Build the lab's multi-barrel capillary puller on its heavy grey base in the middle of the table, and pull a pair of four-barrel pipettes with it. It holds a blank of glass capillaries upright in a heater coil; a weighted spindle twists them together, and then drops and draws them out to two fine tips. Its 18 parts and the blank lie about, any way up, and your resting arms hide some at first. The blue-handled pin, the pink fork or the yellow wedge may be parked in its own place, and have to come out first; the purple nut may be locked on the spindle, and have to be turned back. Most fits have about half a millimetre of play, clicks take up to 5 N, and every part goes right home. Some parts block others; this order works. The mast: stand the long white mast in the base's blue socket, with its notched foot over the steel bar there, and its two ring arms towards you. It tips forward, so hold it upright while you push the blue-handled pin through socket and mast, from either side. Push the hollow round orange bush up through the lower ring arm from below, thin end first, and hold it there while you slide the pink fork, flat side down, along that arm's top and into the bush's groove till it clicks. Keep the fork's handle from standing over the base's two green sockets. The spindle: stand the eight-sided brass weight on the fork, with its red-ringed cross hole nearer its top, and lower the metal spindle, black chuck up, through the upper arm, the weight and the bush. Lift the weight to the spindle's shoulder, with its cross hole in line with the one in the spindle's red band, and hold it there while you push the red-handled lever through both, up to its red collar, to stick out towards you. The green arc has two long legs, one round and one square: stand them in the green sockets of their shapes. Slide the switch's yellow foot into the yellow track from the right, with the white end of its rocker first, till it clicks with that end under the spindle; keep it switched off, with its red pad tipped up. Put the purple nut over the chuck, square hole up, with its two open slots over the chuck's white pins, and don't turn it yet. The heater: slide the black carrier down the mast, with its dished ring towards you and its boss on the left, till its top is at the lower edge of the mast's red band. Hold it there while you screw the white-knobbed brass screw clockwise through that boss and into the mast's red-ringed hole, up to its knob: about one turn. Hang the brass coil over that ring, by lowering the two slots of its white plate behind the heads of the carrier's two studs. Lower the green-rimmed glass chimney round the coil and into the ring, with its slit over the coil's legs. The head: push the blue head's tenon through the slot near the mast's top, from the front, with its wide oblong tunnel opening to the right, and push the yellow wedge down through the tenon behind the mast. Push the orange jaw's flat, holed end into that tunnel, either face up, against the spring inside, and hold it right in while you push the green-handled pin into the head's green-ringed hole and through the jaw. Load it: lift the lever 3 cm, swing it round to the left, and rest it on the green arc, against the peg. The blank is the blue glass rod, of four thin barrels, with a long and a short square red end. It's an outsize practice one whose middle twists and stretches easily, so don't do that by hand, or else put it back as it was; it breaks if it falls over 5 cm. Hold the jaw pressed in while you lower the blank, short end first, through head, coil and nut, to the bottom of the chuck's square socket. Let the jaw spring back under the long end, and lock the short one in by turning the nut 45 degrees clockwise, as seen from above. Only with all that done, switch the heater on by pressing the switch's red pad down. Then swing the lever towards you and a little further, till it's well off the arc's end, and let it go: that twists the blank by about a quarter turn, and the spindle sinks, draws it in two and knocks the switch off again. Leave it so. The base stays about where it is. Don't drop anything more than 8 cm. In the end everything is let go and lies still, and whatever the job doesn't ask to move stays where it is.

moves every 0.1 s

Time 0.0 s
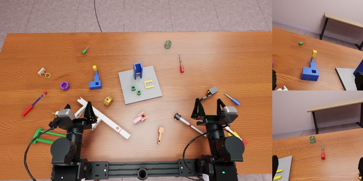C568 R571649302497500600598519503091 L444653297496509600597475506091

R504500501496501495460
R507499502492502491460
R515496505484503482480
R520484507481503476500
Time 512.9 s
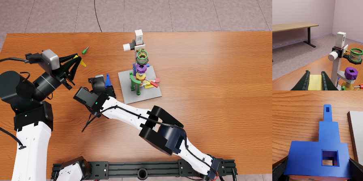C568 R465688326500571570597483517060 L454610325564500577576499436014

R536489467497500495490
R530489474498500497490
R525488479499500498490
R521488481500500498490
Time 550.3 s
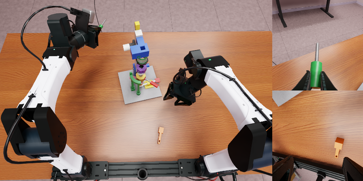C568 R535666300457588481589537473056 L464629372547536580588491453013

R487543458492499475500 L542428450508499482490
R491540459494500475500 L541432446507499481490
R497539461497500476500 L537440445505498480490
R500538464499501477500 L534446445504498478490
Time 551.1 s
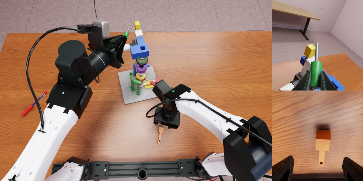C568 R530686280489596474597505477056 L492601334559509580576461448013

R503508498500501495500 L521482442489494457490
R502507499500500496500 L518492448484492452490
R502507498499500497500 L512507461478489450490
R501507498499500497500 L507517472474486450490
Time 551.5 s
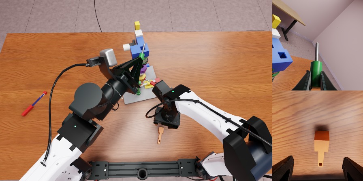C568 R530687280490596475597504476056 L504602314559496581553427458013

R501507498499500497500 L501524483474483453490
R501506498499500497500 L497526489476481455490
R501507498499500497500 L494527493478479460490
R501506498 L494530495480479464490
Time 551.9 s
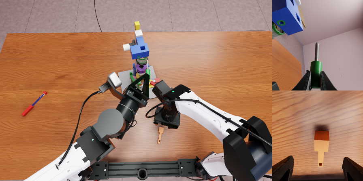C568 R530687280490596475597504476056 L509613307546497588524404484013

R501506498499500497500 L493528497484481470490
R501506498 L491523498487482475490
R501506498 L489511500492486482490
R501506498 L490501502497490487490
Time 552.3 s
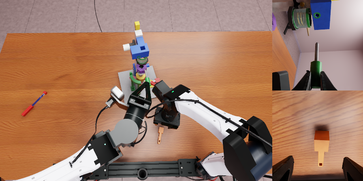C568 R530687280490596475597504476056 L510621305533501594506400499013

R501506499 L491495502499494491490
R502506499 L495496501500497494490
R501504499 L497496501500498496490
R501502500 L498496500500499496490
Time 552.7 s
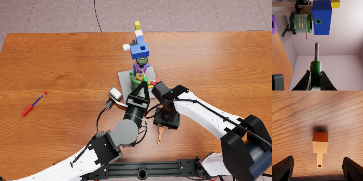C568 R531688280492596474597502476056 L508621305530500595503400500013

L498496500500499497490
L499496500501499497490
R500502500 L499495500501499497490
L499495500501499497490
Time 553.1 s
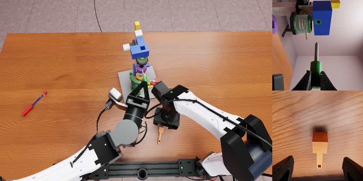C568 R531688280492596474597502476056 L508621305530500595503400500012

L499496500501499497490
L499495500501499497490
L499496500
L499496501
L499496501
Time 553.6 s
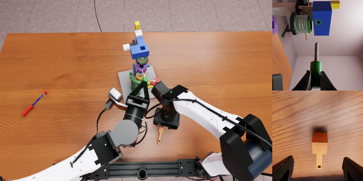C568 R531688280492596474597501476056 L508621305530500596502400500012

L499496500
L499496500
L499496500
L499495500
L499495500
L499495500501500497490
L499495500501500497490
L499495500501500497490
L499495500501500497490
L499495500501500497490
L499495500
L499496500
L499497501
L499497501
R500507499 L499497501
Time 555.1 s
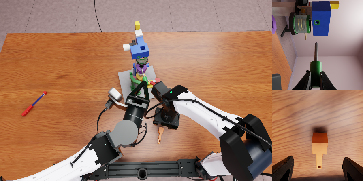C568 R531689280492596474597502476056 L508621305530500596501400499013

R500513498 L499497500
R501520494499500498500 L499497500
R501524492498500497500 L499498501
R501523493498500497500 L499498501
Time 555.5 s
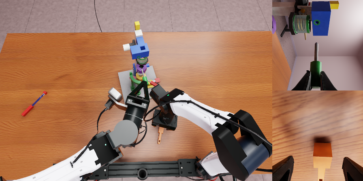C568 R530695279493596475597501477056 L508621305530499596501400499013

R502521493 L499498500
R502512495
R502505496
R502501498 L499498501
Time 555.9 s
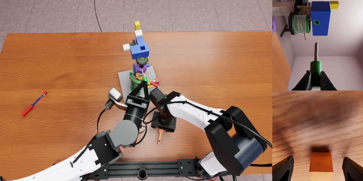C568 R530699278494596474597500476056 L508621305530499596501400499013

R502501499 L499498501
R501501499
R501501499
R502501499
R502501499
R502501499
R502501499
R502501499
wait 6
R500500500500500500460
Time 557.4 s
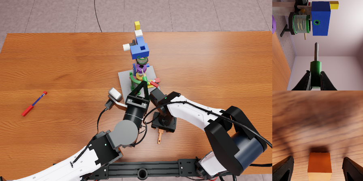C568 R530699278494596473597499476046 L508621305530499596501400499013

R500500500500500500460
R500500500500500500465
R500500500500500501479
R500500500500500500480
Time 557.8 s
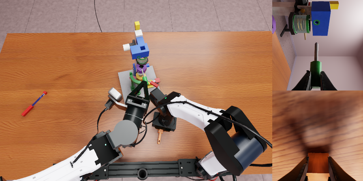C568 R530699278494596473597499476021 L508621305530499596501400499013

R499500499500500500480
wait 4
R500489500
R500479500
R499464507503502503490
R494452517508503506490
R490446537517507512490
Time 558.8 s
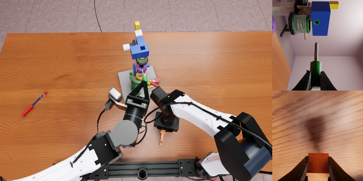C568 R532691277494596474597499475021 L508621305530499596500400499013

R491446549522511516490
R496443556526516518490
R498439559528518519490
R500434562531519521490
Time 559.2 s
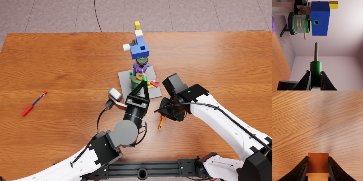C568 R532677294476597503590523463021 L508620305530499596500400499013

R503431562532520521490
R506431557531520521490
R506431552529519522490
R507433548528518523490
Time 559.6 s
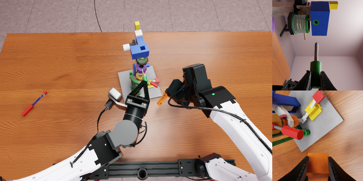C568 R534658315462581544573556460021 L508620305530499596500400499013

R508437545526517523490
R509443540524516524490 L499500504
R509451535522515526490 L498500509
R507459527519512526490 L497500513
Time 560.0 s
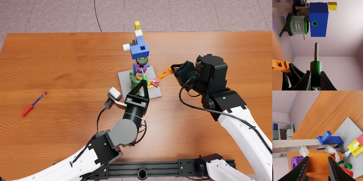C568 R537639333457550575549583473021 L507619306529498596499400498013

R505465521516509525490 L497502516
R502473514513506524490 L499505517
R501477511511504522490 L500506517
R499485507508502521490 L501506516498502502490
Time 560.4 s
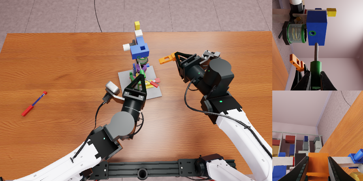C568 R538628340455522587525596489021 L506619311528498596499400498013

R499489506507500520490 L501505516499502501490
R498494503506499519490 L502506511
R497496501505498518490 L503508507498502502490
R494495499503497514490 L502507504
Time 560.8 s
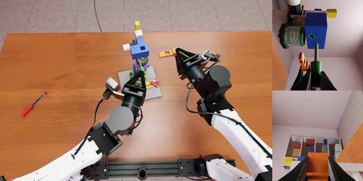C568 R538625342454503589507600500021 L506619314529498596499400498013

R491494499501497511490 L501506504
R484487500501497507490 L501507504
R479483501500497504490 L500507504
R476479502501498503490 L500508504
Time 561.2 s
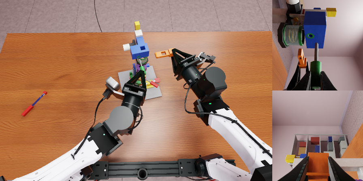C568 R533625341452503588500600497021 L506618314530498595498400498013

R478471504503500502490 L500508504
R486470504505501502490 L500508504
R493475504504501502490 L500508504
R498480504504501501490 L500508504
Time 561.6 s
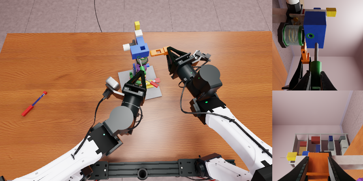C568 R529623342452502588500600497021 L506618314530498595499400498013

R498480503504500501490 L500508504
R497480502504500501490 L500507503
R497479502504500501490 L501505502
R497479502504500501490 L500503501
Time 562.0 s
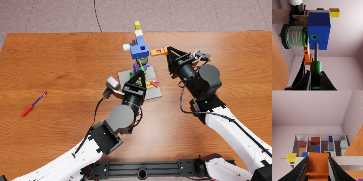C568 R530623342452502588500600497021 L506620314530499595500400499013

R496479502504499501490 L500503501
R496479502504499501490 L500502500
R496479502504499501490 L500502500
R496480502504499501490 L500502500
R496480501504499501490
R496480501504499501490 L500502500
R496479501504499501490
R496479501504499501490
R496479501504499501490
R496479501504499501490
R496479501504499501490
R497482501504499501490
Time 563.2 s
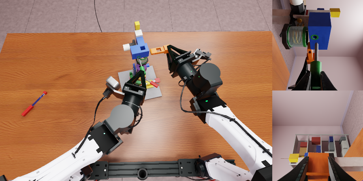C568 R529622342452502588500600498022 L506620314530499595500400499013

R497486500503499501490
R497486500503499501490
R497486500503499501490
R497486500503499501490
R498486500503499501490
R498489500
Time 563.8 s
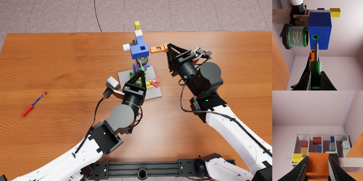C568 R529620343452500588499600499022 L506620314530500595500400499013

R498493499
R498495499
R499495499
R499495499
R499495499
R497495498502499500490 L499503502501499500490
R495495497503498499490 L498504504502498500490
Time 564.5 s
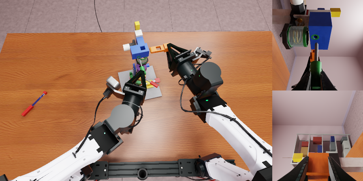C568 R529620342452500588499600499022 L506620315530499595499400499013

R494496497503498499490 L498505505
R494496497503498499490 L496506506
R495497498 L496506504
R497498498 L497504502
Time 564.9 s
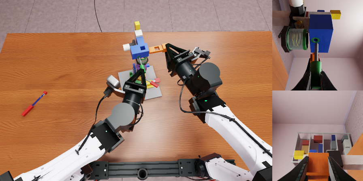C568 R527619342451499587499600500022 L506620316529498596499400498013

R498498499 L498503501
R499498499 L498503501
R499498499 L497503501
R499498499 L497503500
R499498499 L498503500
R499498499 L498503500
L498503500
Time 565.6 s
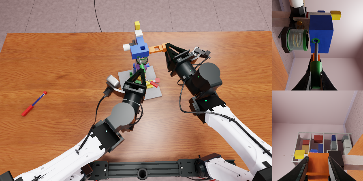C568 R527618342451498587499600502022 L506620317528498596499400498013

L498503500
L498503500
L498503500
L499504500
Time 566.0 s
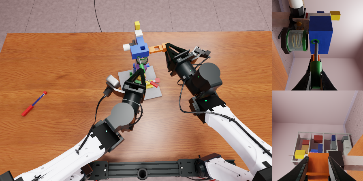C568 R527618342451498587500600502022 L506620317528498596499400498013

L499503500
L500502500
hold
L500502499
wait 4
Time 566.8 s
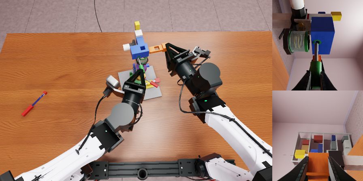C568 R527618342451498587500600502022 L505621317528498596500400498013

hold
hold
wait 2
R497500500
R495500500
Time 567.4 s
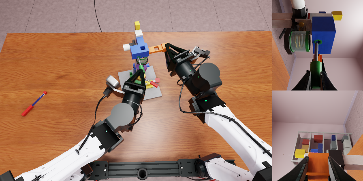C568 R527618341450498587500600502022 L505621317528498596500400498013

R493500500500499500490
R494500500
R494500500
R493500500500499500490
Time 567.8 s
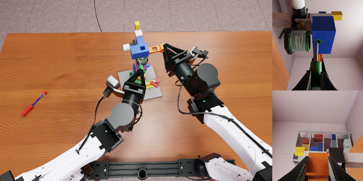C568 R525618341450498587500600503022 L505621317528498596500400498013

R491501499
R489501499499497500490
R489501498
R488501498499497499490
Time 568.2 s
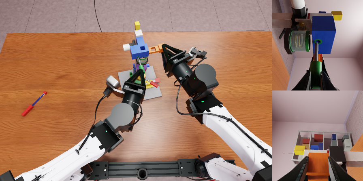C568 R524618341450497587500600503022 L505621317528498596500400498013

R486501497499496499490
R486501497499496499490
R485501497499496499490
R484500496499495499490
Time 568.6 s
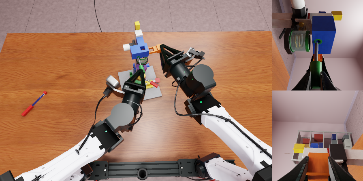C568 R522618340450497586500600503022 L505621317528498596500400498013

R483501496499495499490
R483501495500495499490
R482501495500495499490
R482501495499495499490
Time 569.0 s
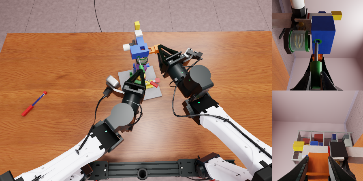C568 R520618340450497587500600503022 L505621316528498596500400498013

R481501494499494499490
R480501494499494499490
R479500494500494499490
R478500493500493499490
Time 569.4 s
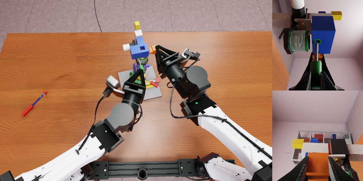C568 R518618339450497587500600503022 L505621316528498596500400498013

R478500493500493499490
R478501492499492499490
R479500492499492499490
R477500492500491499490
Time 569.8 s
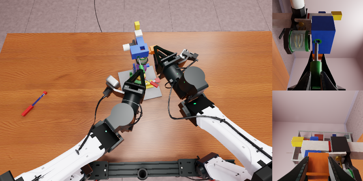C568 R516618339451497587500600503022 L505621316528498596500400498013

R476500491500491499490
R474500490500490499490
R475500490500490499490
R475500490500489499490
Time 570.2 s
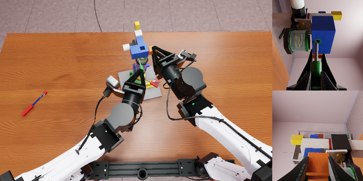C568 R515618339451497587499600503022 L505621316528498596500400498013

R474500489500489499490
R474500489500489499490
R475500489500489499490
R480500491500490499490
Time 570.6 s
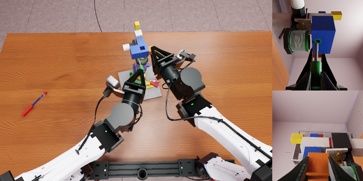C568 R514618338451497587499600503022 L505621316528498596500400498013

R483499492500492499490
R485499493500492499490
R485499493500492499490
R485499493500492499490
R485499493500492499490
R485499493500492499490
R485499493500492499490
R485499493500493499490
R486499493500493499490
R486499494500493499490
R488499495500494499490 L500499501
R490499496500495499490 L499498502
R490499496500495499490 L498498503
R490499496500495499490 L498498505500502500490
R490499496500495499490 L498496506500501499490
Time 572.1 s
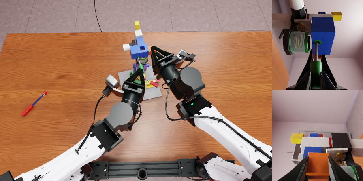C568 R514618338451497587500600503022 L505621317529498596500400498013

R490499496500495499490 L499493506501500499490
R490499496500495499490 L499491506
R490499496500495499490 L499489507501498498490
R490499496500495499490 L498489510501498498490
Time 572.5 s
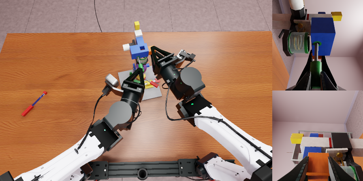C568 R514618338451497587500600503022 L505621318530498595500400498013

R490499496500495499490 L497489512501497498490
R490499496500495499490 L497490512501497499490
R490499496500495499490 L497490513501497499490
R490499496500495499490 L496490514501497499490
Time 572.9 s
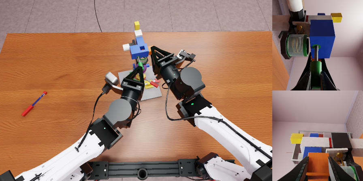C568 R514618339451497587500600503022 L504621319530498595500400498013

R490499496500495499490 L496490513501497498490
R490499496500495499490 L496491513501497498490
R490499496500495499490 L495491514501497498490
R490499496500495499490 L495491513501496499490
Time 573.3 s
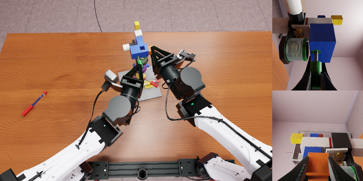C568 R514618339451497587500600503022 L504621321530498595500400498013

R490499496500495499490 L494492514501496499490
R490499496500495499490 L493493515501496499490
R490499496500495499490 L494493513501496499490
R490499496500495499490 L493493513501495499490
